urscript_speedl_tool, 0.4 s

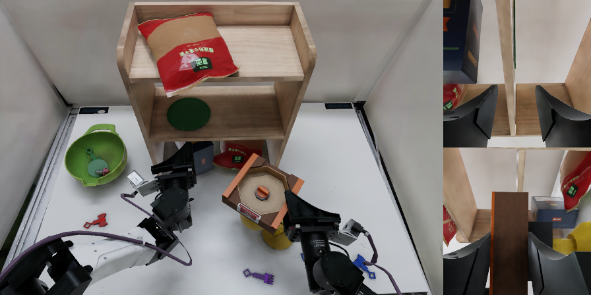R 170 600 266, -3 1 100, 1 100 -1, 40. L -80 610 400, -17 -1 99, -1 -100 -1, 46. Camera 831, 1 83 56, 100 -2 0

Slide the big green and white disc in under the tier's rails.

speedl(in_tool([0.000, 0.000, 0.000, 0.00, 0.00, 0.00]), a=5) # right
rq_move(255) # right
speedl(in_tool([0.002, -0.006, 0.053, 0.06, -0.08, -0.01]), a=5) # left
rq_move(89) # left
